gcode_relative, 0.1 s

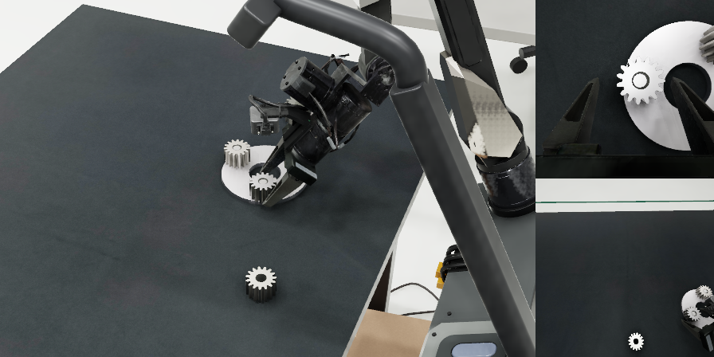R 291 138 31, 57 27 -78, 42 -91 -1, 66. Camera -55 1006 841, 28 -71 -65, -93 -37 0

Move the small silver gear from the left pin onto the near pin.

G91 G1 X3.1 Y2.1 Z0.8 A0.5 B-0.8 C0.1 S65.9
